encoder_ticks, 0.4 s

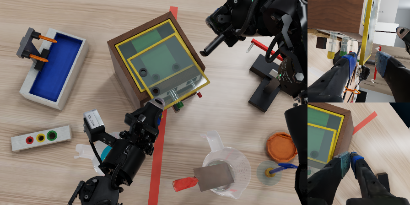R joints 68 18 -50 43 53 37 -60, 468 -68 228, 34 45 -83, 80 -60 1, 0. L joints 14 3 17 97 -79 8 5, 320 5 168, 90 -36 -27, 25 -11 96, 25. Camera 132 -12 818, 28 4 -96, 13 -99 0
2821,2250,1484,2534,2654,2469,1369,0,2213,2081,2240,3154,1146,2142,2107,25

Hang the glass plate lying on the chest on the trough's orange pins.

2821,2250,1484,2534,2654,2469,1369,0,2187,2088,2235,3125,1136,2142,2113,24
